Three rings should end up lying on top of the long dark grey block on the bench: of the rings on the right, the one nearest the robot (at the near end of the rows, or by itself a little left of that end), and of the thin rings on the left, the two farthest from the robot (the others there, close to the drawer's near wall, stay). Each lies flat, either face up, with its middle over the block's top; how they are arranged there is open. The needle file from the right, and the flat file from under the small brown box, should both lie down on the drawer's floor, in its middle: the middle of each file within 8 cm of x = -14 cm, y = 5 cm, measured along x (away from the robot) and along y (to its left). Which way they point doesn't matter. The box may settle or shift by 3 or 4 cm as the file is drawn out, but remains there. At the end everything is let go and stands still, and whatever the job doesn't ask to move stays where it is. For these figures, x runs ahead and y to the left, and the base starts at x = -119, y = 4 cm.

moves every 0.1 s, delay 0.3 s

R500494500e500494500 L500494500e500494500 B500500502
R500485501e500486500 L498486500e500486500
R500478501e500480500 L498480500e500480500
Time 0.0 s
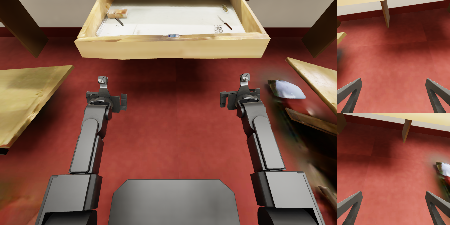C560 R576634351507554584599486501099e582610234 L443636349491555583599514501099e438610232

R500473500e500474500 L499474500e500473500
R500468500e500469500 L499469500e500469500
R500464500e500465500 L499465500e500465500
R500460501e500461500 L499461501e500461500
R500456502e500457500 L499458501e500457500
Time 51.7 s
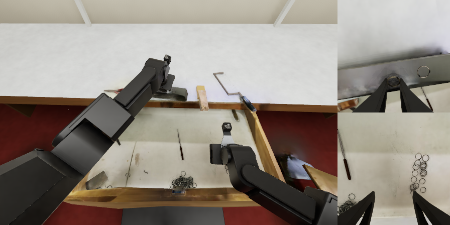C560 R554652290502595530600499497059e611597234 L498638358509596526595500468019e445590284

L501498500500500500504
L501498500
L502498500
L501498500500500500490
L501499500
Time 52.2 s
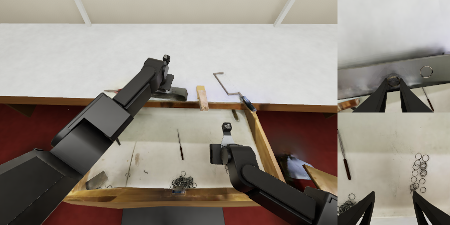C560 R554652290502595530600499497059e611597234 L498638358509596526595500468019e445590284

L501499500500500500504
L501499500500500500514
L500499500500500500514
L500499500500500500510
hold
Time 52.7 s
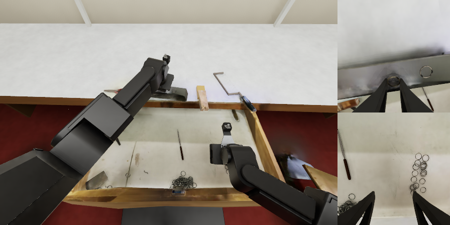C560 R554652290502595530600499497059e611597234 L498637358509596526595500468020e445590284

hold
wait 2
L499488493
L498476486
L489476468499498500506
L478487450495495501506
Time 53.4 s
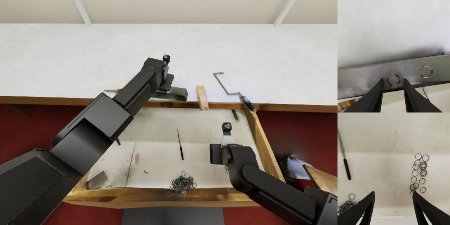C560 R554652290502595530600499497059e611597234 L498637357509596525595500468031e444590283

L472504433492493501508
L471509430492492500505e441484487
L469510432494497503500
L468511436496499505500
L479517434495497500500e467499470
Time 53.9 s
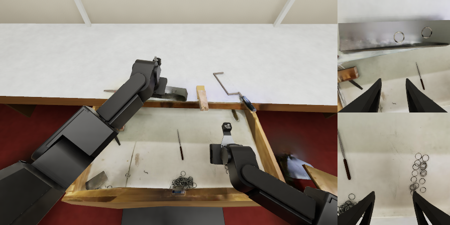C560 R554652290502595530600499497059e611597234 L489630334508599515598495483039e431592275

L482530424492500500500e470502463
L475532425492498501500
L474530428493497501500
L477529429493497501500
L476529429493497501500e476497458
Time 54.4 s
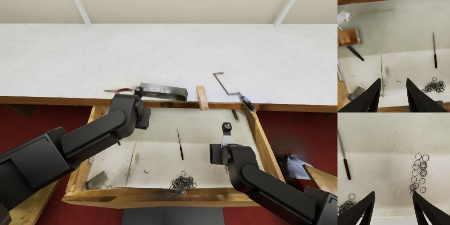C560 R554652290502595530600499497059e611597234 L475636310503599511599499489039e412588266

L476535436494497501500e479496459
L475542440494498502500
L485552458493498501500
L488557479495498501500
L490548497498497502500
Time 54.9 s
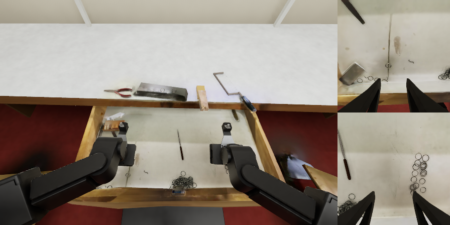C560 R554652290502595530600499497059e611597234 L463653279502600504600498495039e402589245

L492539495498497502500
L495533488497499502500
L496530488496498502500
L498519489497498501500
L498510490
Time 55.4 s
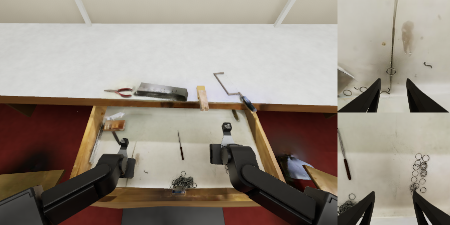C560 R554652290502595530600499497059e611597234 L461671276501600503600499495039e404593238

L497505490
L498505490
L498505490
L499503492
L500501497
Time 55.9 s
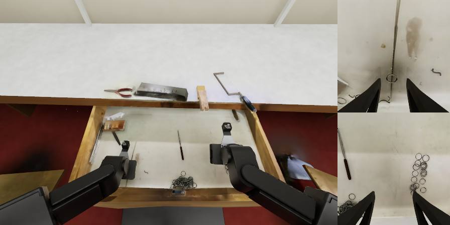C560 R554652290502595530600499497059e611597234 L460676276500600502600500496039e406595237

hold
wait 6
L500502499
L500505499499500499500
L500506498
L498506500
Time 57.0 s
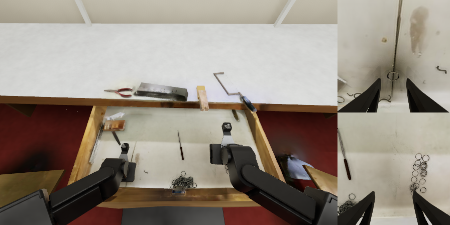C560 R554652290502595530600499497059e611597234 L460677274500600501600500497039e406595236

L499505500
L499504500
hold
hold
L499501500500500501472
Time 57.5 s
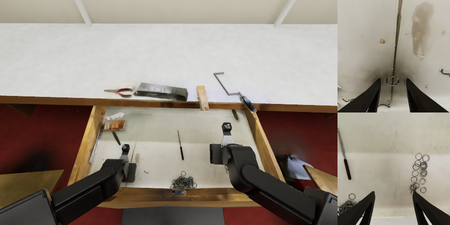C560 R554652290502595530600499497059e611597234 L460680273501600500600499497039e407595236

L499501500500500501472
L502501499500501500483
L504500499500502499494
L504500499500502499494
L504501498500501499494
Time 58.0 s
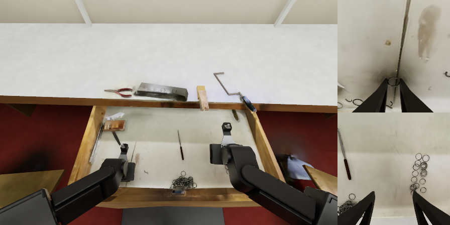C560 R554652290502595530600499497059e611597234 L459680274500600500600500498019e407595235

L504500499500501500504
L504501498
L504500499
L504500499
L504500498
L504501498
L504501498
L504500499
L504500498
L504500499
L504501498
L505501498
L504500499
L504487500
L505473501
L509454513503503498500
L507443524505504499500
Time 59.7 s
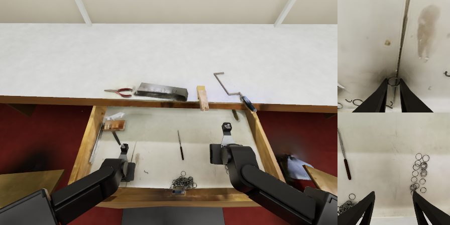C560 R554652290502595530600499497059e611597234 L459680274500600499600500498019e406595236

L508436541508504499500
L514434551509505498500
L517442557509505498500
L517452560508504499500
L517460565508503500500
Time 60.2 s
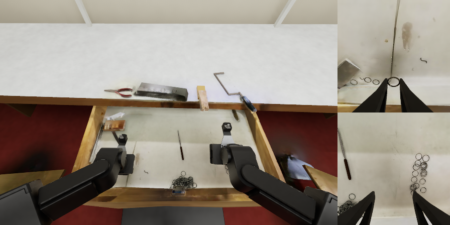C560 R554652290502595530600499497059e611597234 L462660280500600500600500497019e403591242

L521464567507504499500
L519468568507504500500e516479556
L514469567506502501500e515473556
L512470570507502503500
L516474569506502501500
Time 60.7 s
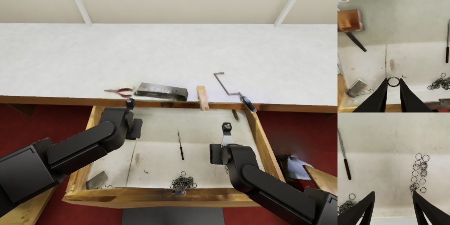C560 R554652290502595530600499497059e611597234 L471640307504600508600497491019e408586263

L519484568505502501500
L516490571506501501500e530478541
L511495566505499501500e529478536
L504497559505500504500
L502508539502499503500
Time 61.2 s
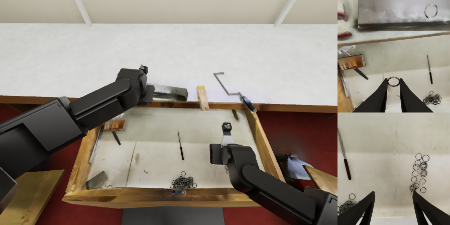C560 R554652290502595530600499497059e611597234 L481631338506598516599497485019e419578284

L501513527
L497514518
L496513515
L496505510
L497498506
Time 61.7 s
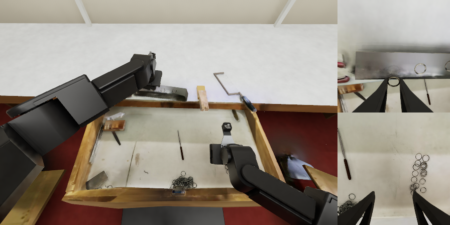C560 R554652290502595530600499497059e611597234 L486636357505598520599498484019e431574294

L496497504
L496497504
L497497504
L496496505
L497497503
L497497503
L499497502
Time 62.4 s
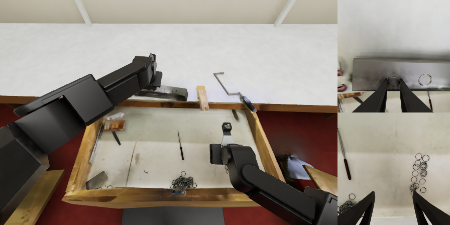C560 R554652290502595530600499497059e611597234 L486638359504598521599499485019e433574295

L499497502
L500497501
L500497501
L501497501
L501497501
L501498500
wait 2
L501499500501501500514
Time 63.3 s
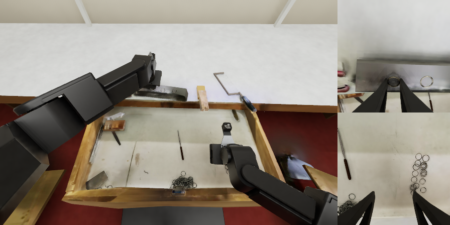C560 R554652290502595530600499497059e611597234 L485638360504598521599499486019e433574295

L501499500501501500514
L501499499500501500510
hold
hold
hold
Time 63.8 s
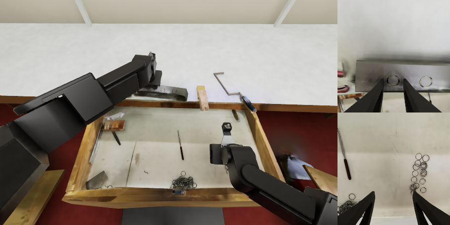C560 R554652290502595530600499497059e611597234 L485638360504598522599499485030e433573295

hold
L497489493
L496478487
L487477473502494500500
L480482461502488499500
L476495446500487498505
L473505439499485498505
L472508442500484498500
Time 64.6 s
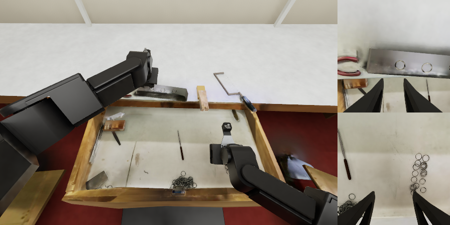C560 R554652290502595530600499497059e611597234 L481629355501597524600501493031e426573293

L473509447501484498500e473510467
L472516452500484498500e479513465
L472522454499485499500
L473533455499482499500
L472537458499482499500
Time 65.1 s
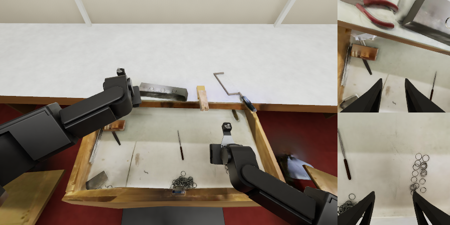C560 R554652290502595530600499497059e611597234 L463632329493597525597500526035e412580275

L472540464499481499500
L473543467499480499500e514536438
L480552480498486499500e524534448
L486561488496492498500
L486553497496494499500
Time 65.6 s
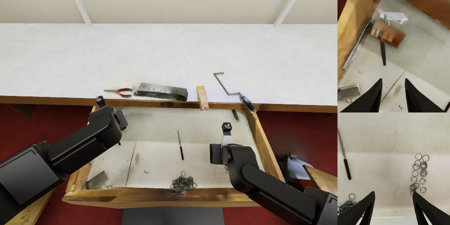C560 R554652290502595530600499497059e611597234 L449646314486596526587499550035e408590256

L484544500496494501500
L490535498497496500500
L495531495496497500500
L495526496497498500500
L496526496497498499500
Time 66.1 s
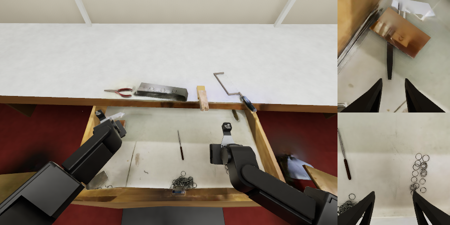C560 R554652290502595530600499497059e611597234 L444667314485596525582498557035e417600243

L497517496498497499500
L498508496498497500500
L501502498
L501502499
L502502499
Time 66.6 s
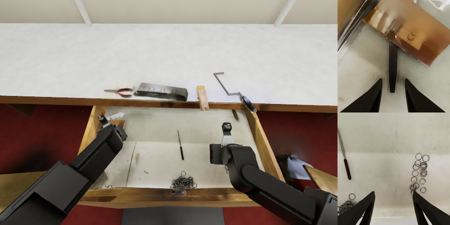C560 R554652290502595530600499497059e611597234 L442677313485596522582500557035e421602243

L502502499
hold
hold
hold
hold
